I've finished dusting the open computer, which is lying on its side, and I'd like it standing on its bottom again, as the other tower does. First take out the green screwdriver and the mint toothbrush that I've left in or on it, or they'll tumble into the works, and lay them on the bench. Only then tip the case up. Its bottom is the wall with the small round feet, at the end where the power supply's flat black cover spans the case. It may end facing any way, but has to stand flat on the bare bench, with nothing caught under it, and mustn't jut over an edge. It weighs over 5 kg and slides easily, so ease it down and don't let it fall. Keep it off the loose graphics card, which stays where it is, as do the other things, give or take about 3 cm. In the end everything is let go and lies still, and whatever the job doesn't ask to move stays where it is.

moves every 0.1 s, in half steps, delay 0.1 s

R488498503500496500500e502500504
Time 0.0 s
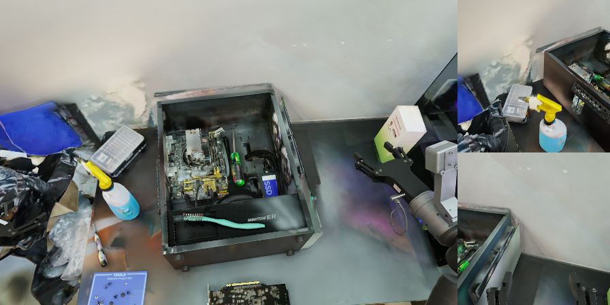C559 R581650340468529590594500534070e579675219 L400646304527558577594502465071e407651189

R454492507500488498500e507498512
R408486510500476498500e514498523
R366480507500464496500e520496533
R337480494497456492500e525492542
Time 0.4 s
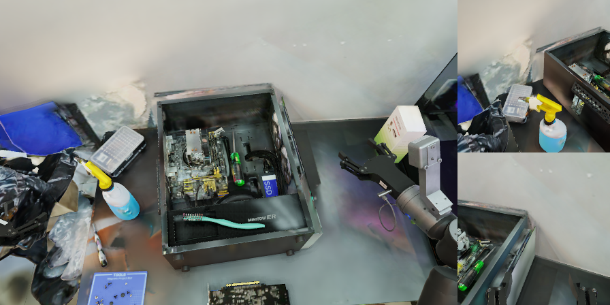C559 R565649342454530584588500548070e581674223 L400646304527558577594502465071e407651189

R320486479497450488500e529490548
R313496460497448486500e531486552
R320512437493446482500e533482552
R335526420491446479500e534480554
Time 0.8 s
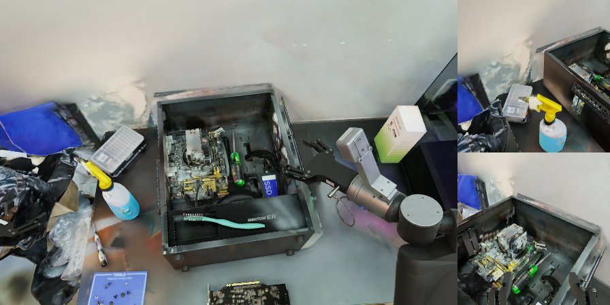C559 R527649334430539560564496577070e587672232 L400646304527558577594502465071e407651189

R360538411490452477500e531478550
R386548407490456475500e529478544
R414552409490462477500e527478538
R439548424491470481500e524480531
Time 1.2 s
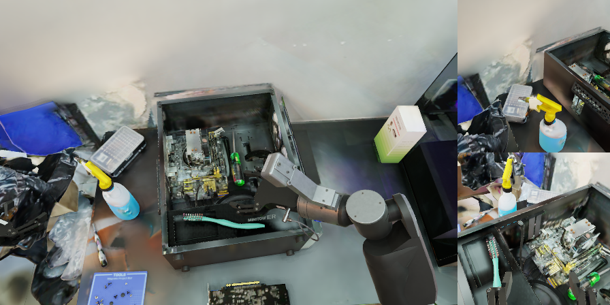C559 R503658315423555533536495593070e592668240 L400646304527558577594502465071e407651189

R462540440493478484500e518484523
R482524465497486488500e511490515
R493510486500494494500e505494508
hold
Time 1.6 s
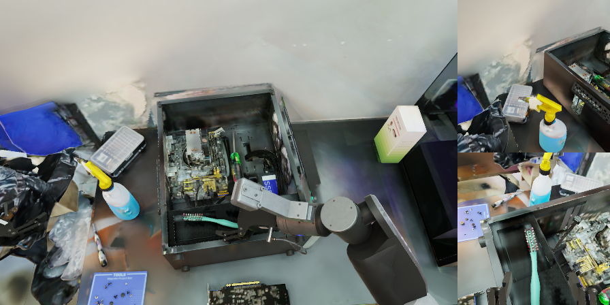C559 R498664307425562523525495597070e595666244 L400646304527558577594502465071e407651189

hold
hold
hold
R500506500496498500460
R500512496494496502460
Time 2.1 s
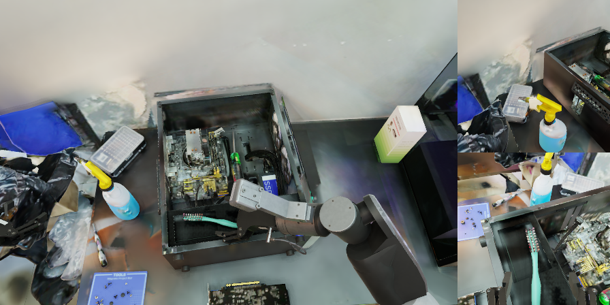C559 R497664307425562522525496597058e595665244 L400646304527558577594502465071e407651189

R500514498494496502471
R502516498496498500490
R502516500
R500512500e512494497
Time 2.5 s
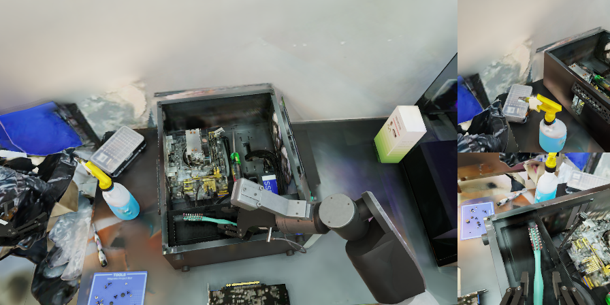C559 R497667306424562519523499597029e596665244 L400646304527558577594502465071e407651189

R500514500e514494497
R502516500
R500512500
R500512500
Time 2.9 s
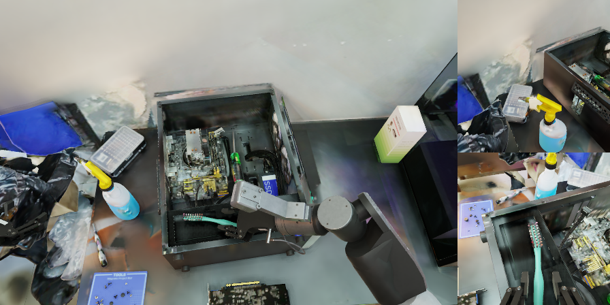C559 R497669306424562519523499597029e597665243 L400646304527558577594502465071e407651189

R500512500
R500512498
R500512498
R500510500
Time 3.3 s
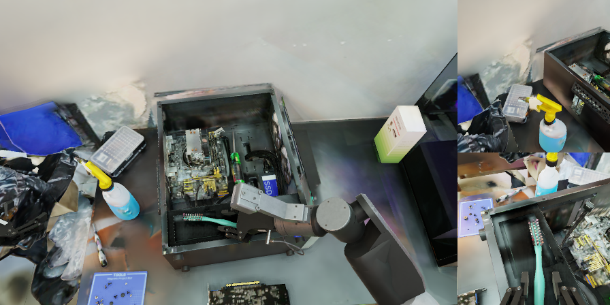C559 R497671306424562519523499597029e597665242 L400646304527558577594502465071e407651189

R500510500
R500510500
R500510500
R500510500
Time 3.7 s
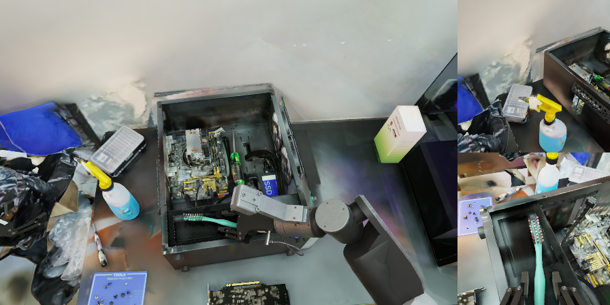C559 R497672306424562519523499597029e597666241 L400646304527558577594502465071e407651189

R500510500
R500510500
R500500500
R500500500500500500500
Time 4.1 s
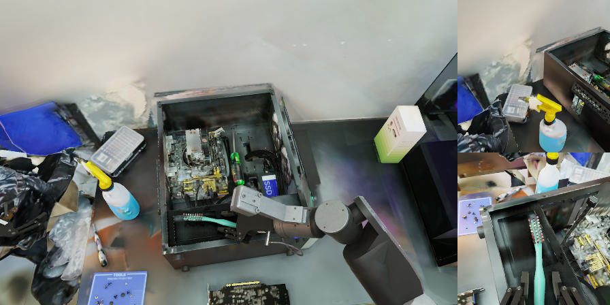C559 R497673306423561519523498597029e597666240 L400646304527558577594502465071e407651189

hold
hold
hold
hold
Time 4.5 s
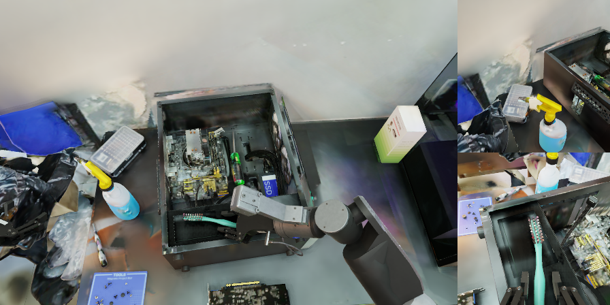C559 R497673307423561519523498597029e597666241 L400646304527558577594502465071e407651189

R500500500500500500472
R500498500500500500472
R500498500500500500485
R500498500500500500489
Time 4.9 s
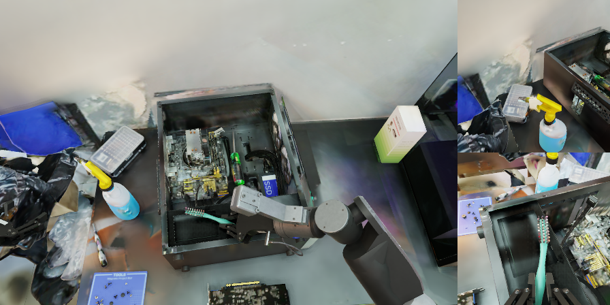C559 R497673307423561519523498597012e597665241 L400646304527558577594502465071e407651189

R516460505500502502489
R533420510500504506489
R558410528505512514490
R575422539507518518490
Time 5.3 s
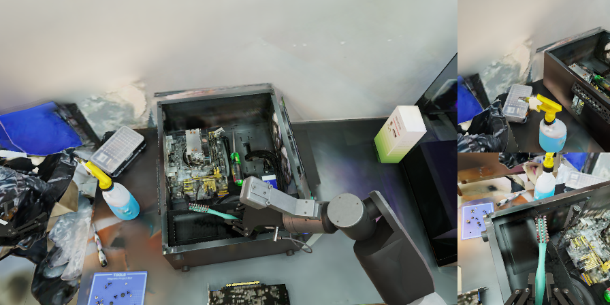C559 R503660309421557522526499597012e599664241 L400646304527558577594502465071e407651189

R583432541505518518490
R583432539503518520490e528490474
R552460525503512512490e521490485
R521494511
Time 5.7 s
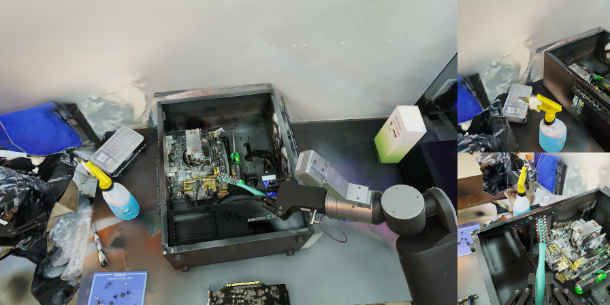C559 R518648316418547532537501593012e603663237 L400646304527558577594502465071e407651189

hold
hold
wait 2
R514502523502510502490e492506495
R557516578504532506490e470524476
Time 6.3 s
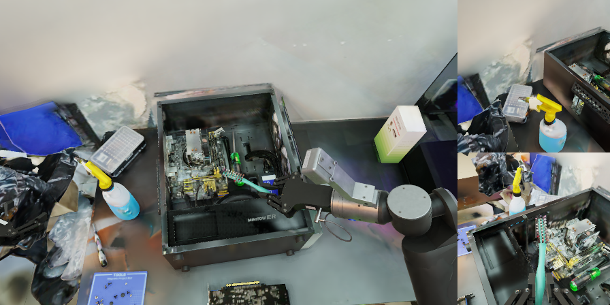C559 R519649317419547535539500592012e601665234 L400646304527558577594502465071e407651189

R625550634505562510490e443542452
R700604649499586510490e421550423
R763672607488598507490e406548402
R667626541486560505490e440526436
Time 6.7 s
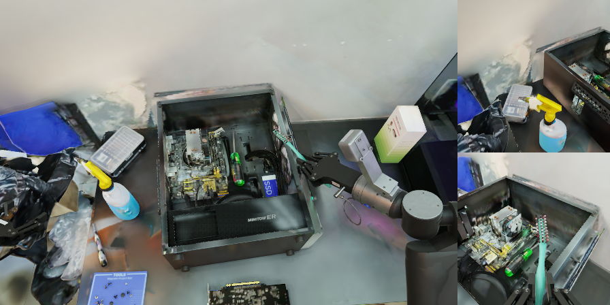C559 R558667345449543575583499556012e590671224 L400646304527558577594502465071e407651189

R674656487478558499490e438516434
R729700447475574488490e421512421
R652658440478550495490e446506439
R603626423480534497490e457500453
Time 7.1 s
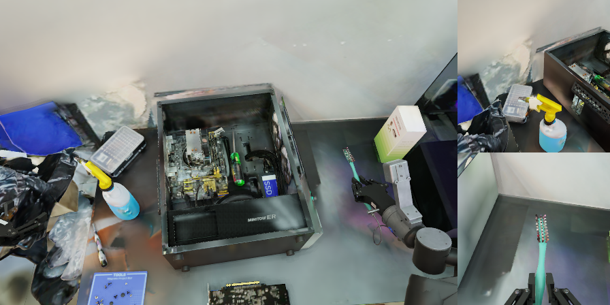C559 R593700338484556581598501519012e577675211 L400646304527558577594502465071e407651189

R592596434484530493490e464498466
R551566451486518499490e479498477
R505512490
hold
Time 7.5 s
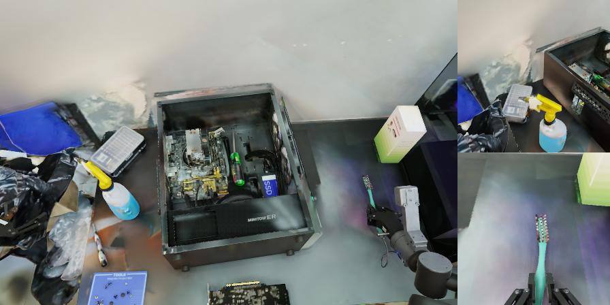C559 R605711330496562578600499506012e572674206 L400646304527558577594502465071e407651189

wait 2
R500508500
R500516500
R500518500
R500514500e515496491
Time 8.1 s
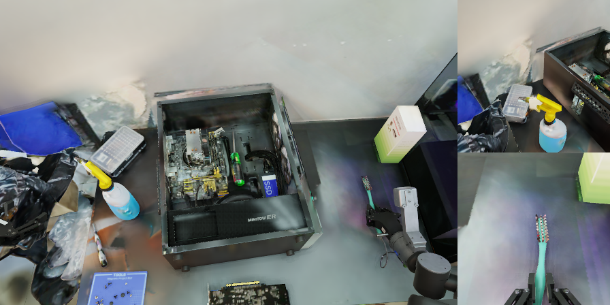C559 R605714330496562578600499506012e573674205 L400646304527558577594502465071e407651189

R500512500e519496489
R500516498
R498518498
R498510500
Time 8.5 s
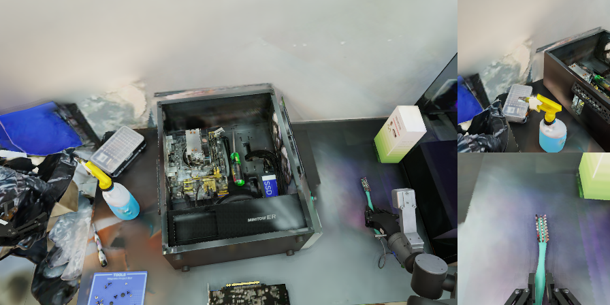C559 R605716330496562578600499506012e575674205 L400646304527558577594502465071e407651189

R500504500500500500521
R500502500500500500521e512496493
R500502500500500500516e512496493
R500504498
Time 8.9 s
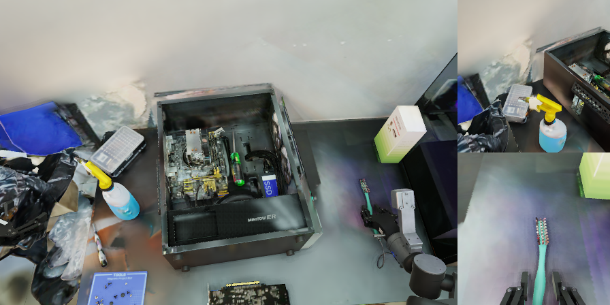C559 R605716330496562579600499506031e575674204 L400646304527558577594502465071e407651189

hold
hold
hold
hold
hold
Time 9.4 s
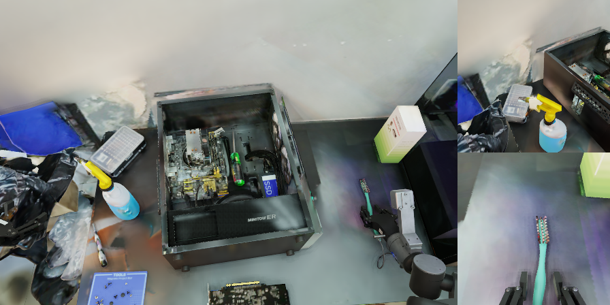C559 R604717330496562578600499506031e576674204 L400646304527558577594502465071e407651189

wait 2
R498456500
R496410502
R475392516
R455400523
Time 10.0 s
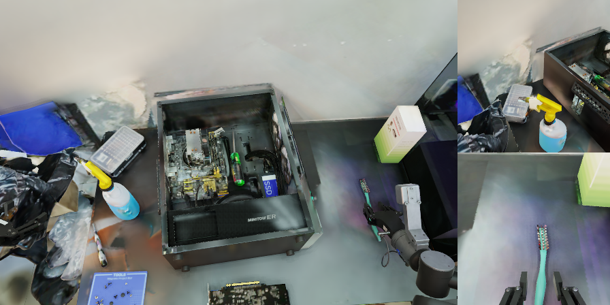C559 R603704330496563577600499506031e577674205 L400646304527558577594502465071e407651189

R436408530
R430410533
R424410535506498502500
R422410535508498501500
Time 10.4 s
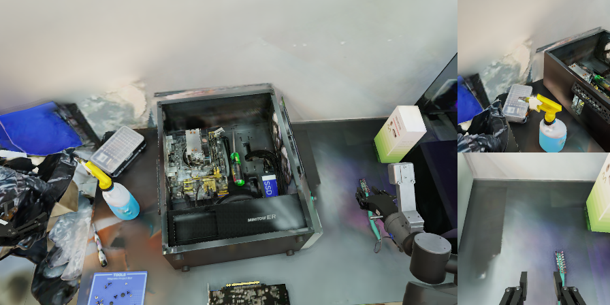C559 R589687335496563578600499506031e575675212 L400646304527558577594502465071e407651189

R420416535510498503500
R418418535512496505500
R416422535516496507507e469504542
R414424538519494509507
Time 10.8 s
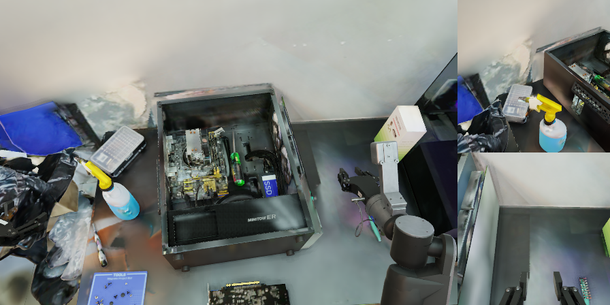C559 R574672342493556582600501507034e569676220 L400646304527558577594502465071e407651189

R410432536519492511509
R410432536521494511505
R408432534523494513507
R406432534523494513505
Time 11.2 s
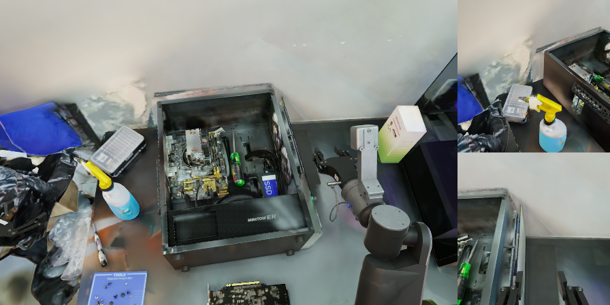C559 R556659349486543589599507513043e561676225 L400646304527558577594502465071e407651189

R445462520512496507500e481498513
R480486505e506500506
R504500502
hold
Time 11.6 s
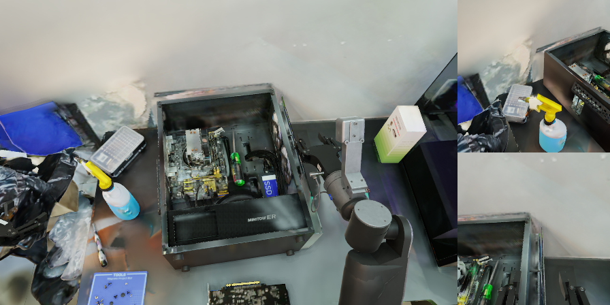C559 R549654352483538591598509515046e557676227 L400646304527558577594502465071e407651189

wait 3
R498498502e498500502
R488498507500500502500e499500508
R473500512498496506500e501498514
R459502519498492506500e503498520
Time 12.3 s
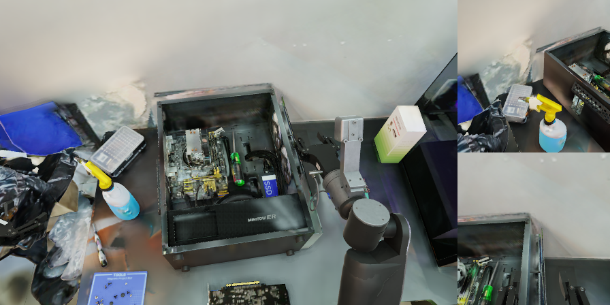C559 R546654353481538591598511516046e557676229 L400646304527558577594502465071e407651189

R451504523498492506500e504498526
R440506526497492508500e504496532
R432508528495490508500e506494538
R426510529493490508500e507492542
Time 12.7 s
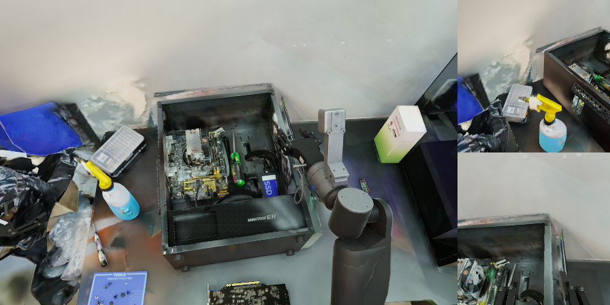C559 R535656358473539588596518521046e558675234 L400646304527558577594502465071e407651189

R424516529491490509500e507490546
R419522525488490507500e507488548
R423528523484490503500e509486550
R425534519482490501500e509484552
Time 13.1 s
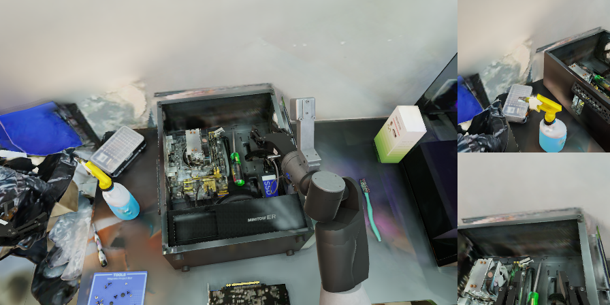C559 R518661363465546582593526525046e560673243 L400646304527558577594502465071e407651189

R431540514482492499500e509482552
R437546510480492497500e509480550
R448550507478494493500e509476550
R460554505477496491500e509474550
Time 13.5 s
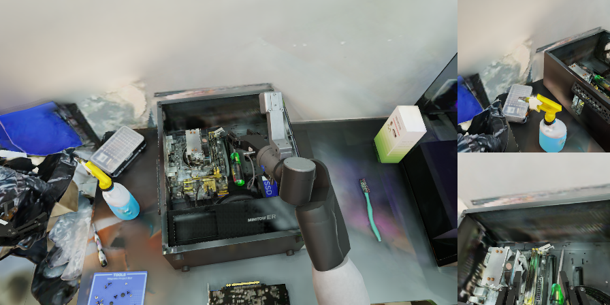C559 R506671364462559571592529525046e561669253 L400646304527558577594502465071e407651189

R470556500477496487500e511474547
R484556497477498485500e509472546
R494552496477500485500e509472542
R504552496477502483500e509472540
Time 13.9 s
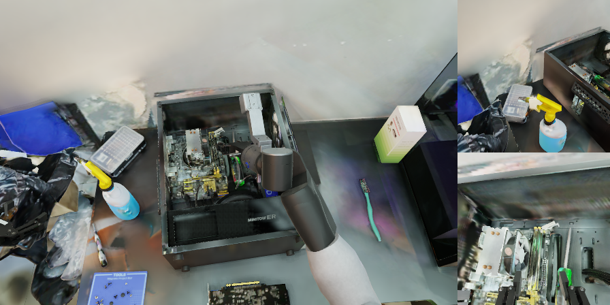C559 R501684363466574559594526522046e563664262 L400646304527558577594502465071e407651189

R514546497479502483500e508474536
R518540497483502483500e508476532
R522534495485504485500e508478526
R522528495487504487500e505482522
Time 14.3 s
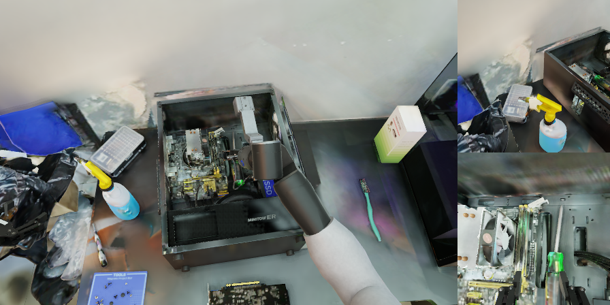C559 R504693361476585548597518516046e565659268 L400646304527558577594502465071e407651189

R520520499489502489500e505484518
R516514499492502493500e503488514
R510506499496500496500e503492508
R504502500e502498502
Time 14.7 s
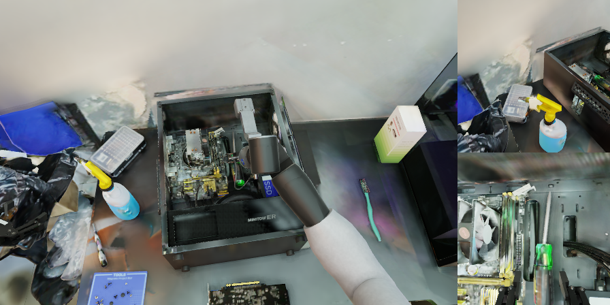C559 R507696360482589543598513514046e565657271 L400646304527558577594502465071e407651189

hold
hold
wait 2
R498522500498502496500
R498540500498502494500
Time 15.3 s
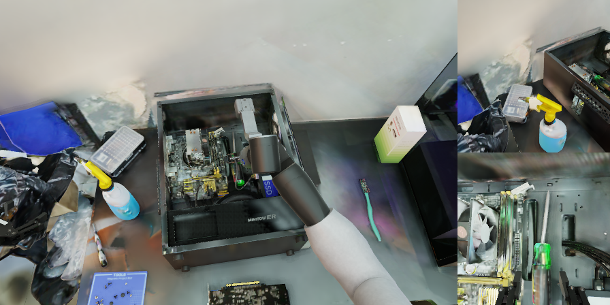C559 R508697361483589543598512513046e566656271 L400646304527558577594502465071e407651189

R494542498e513486513
R496534498498500498500e519482517
R506526504498502494500
R502520502
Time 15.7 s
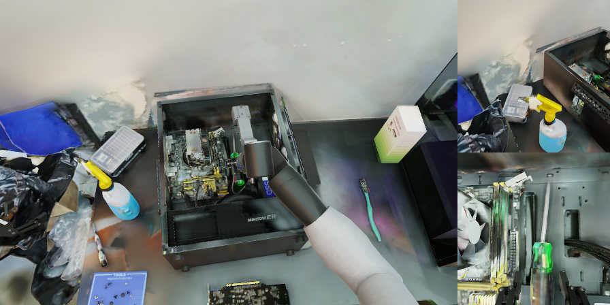C559 R508705361486590541599510512046e567654273 L400646304527558577594502465071e407651189

R496516500
R498514500e513488511
R498514498e515486513
R506512504
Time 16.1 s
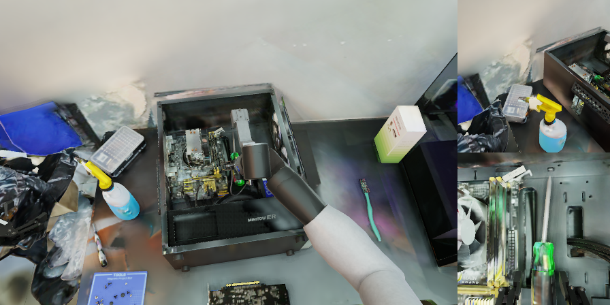C559 R507708360486590540599510512046e568653274 L400646304527558577594502465071e407651189

R502514502
R500510500
R500504500500500498460
R500502500500500498460
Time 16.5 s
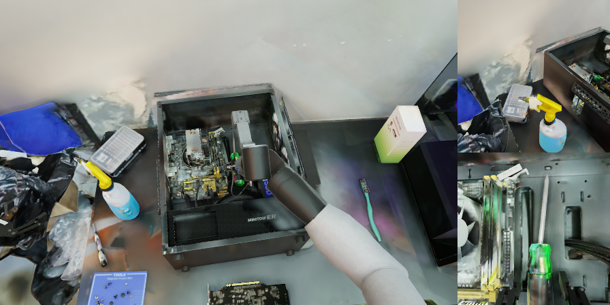C559 R507710361486590540599509512033e569653274 L400646304527558577594502465071e407651189

R498500500500500500468
R498500500500500500471
R498500500500500500471
R498500500500500500471
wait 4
R501452492504500502490
R501404486508500503490
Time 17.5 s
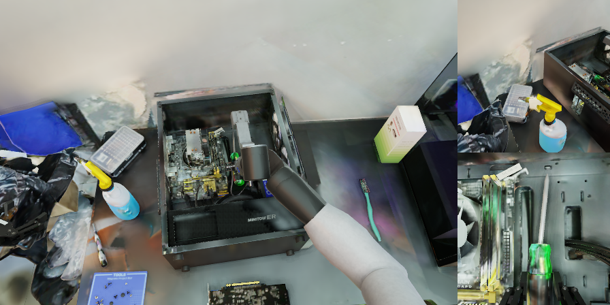C559 R507707360487590541599508512031e570653274 L400646304527558577594502465071e407651189

R503380490516502507490
R509382491522502505490
R522388493528504504490e556490498
R528388496532506504490e564484498
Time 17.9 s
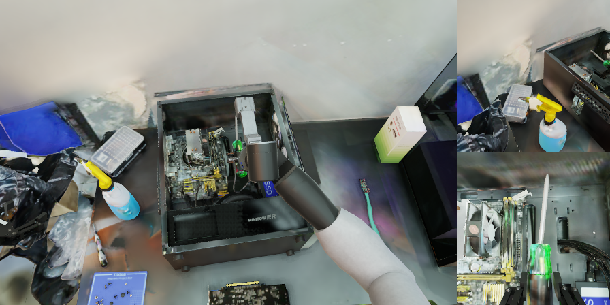C559 R508683358484583554599511511031e576653272 L400646304527558577594502465071e407651189

R554398499534506500490
R562404494530504502490
R582420491524506500490
R592424490524508500490
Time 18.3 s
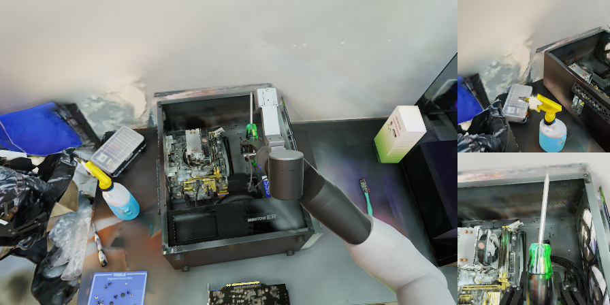C559 R520663357486569571599509510031e590651269 L400646304527558577594502465071e407651189

R598426490524508500490e594470468
R596428490522506503490e598460464
R600424492522506501490
R598424490522506501490
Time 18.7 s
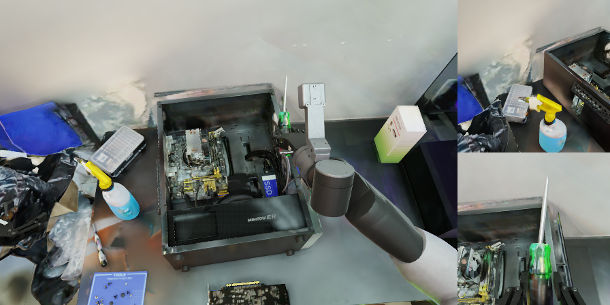C559 R539648355489557582599510507031e605646263 L400646304527558577594502465071e407651189

R560458494514504499490
R524488498
hold
hold
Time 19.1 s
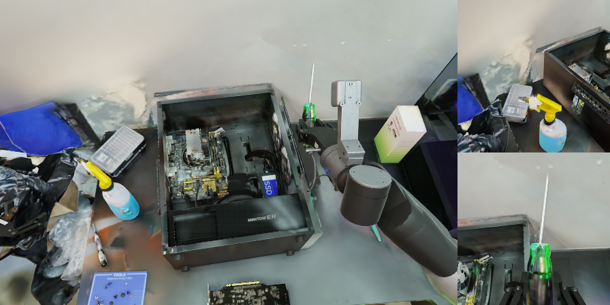C559 R546643354490552585599509506031e613643258 L400646304527558577594502465071e407651189

hold
R508516503496500498490e502502498
R527564514486500495490e505506488
R558626522471500492490e510510475
R589682516457500491490e516512465
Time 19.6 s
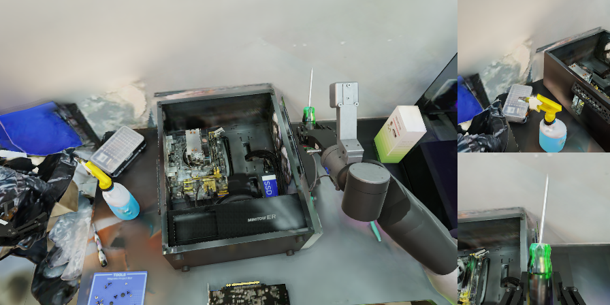C559 R551655357490560579600507507031e614644255 L400646304527558577594502465071e407651189

R614714495449502491490e517512459
R626720466445504493490e517510457
R620702440446504497490e516506461
R604660433456506499490e514504467
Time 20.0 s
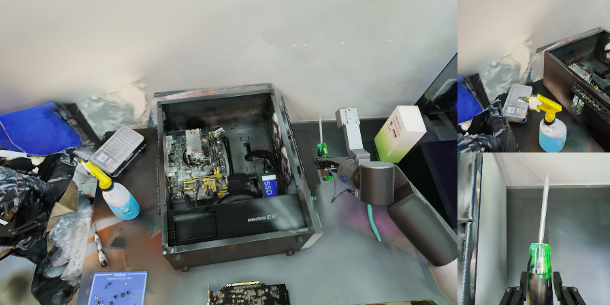C559 R573697351492585552600506505031e617646248 L400646304527558577594502465071e407651189

R569596451472504500490e509502479
R531538478488502499490e503500492
R508506497
hold
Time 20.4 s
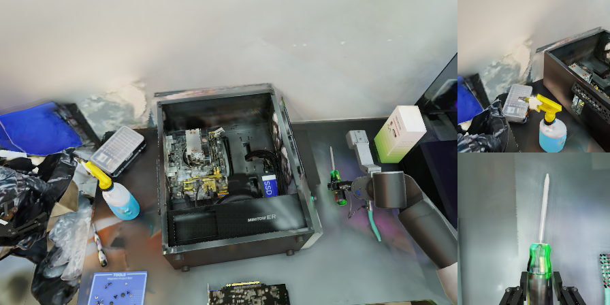C559 R581710345494591541600505503031e618646245 L400646304527558577594502465071e407651189

hold
hold
R500508502
R500516500
R500518498
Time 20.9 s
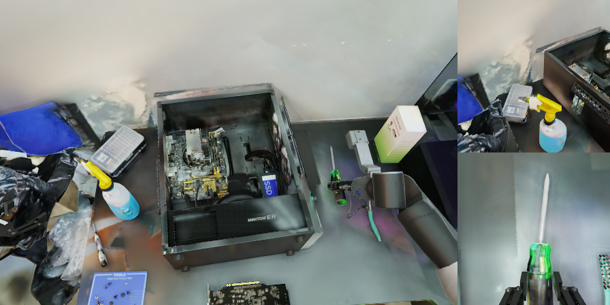C559 R581711345494591542600505503031e618646245 L400646304527558577594502465071e407651189

R500518498e508486503
R500518498e510484505
R506514500
R504512502
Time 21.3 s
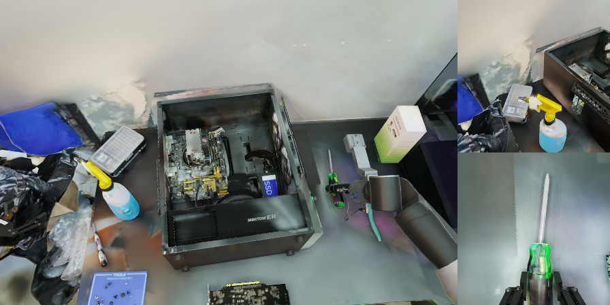C559 R581714345494591541600506503031e619645246 L400646304527558577594502465071e407651189

R502508500
R500502500500500500517
R500502500500500500517
R500502500500500500514
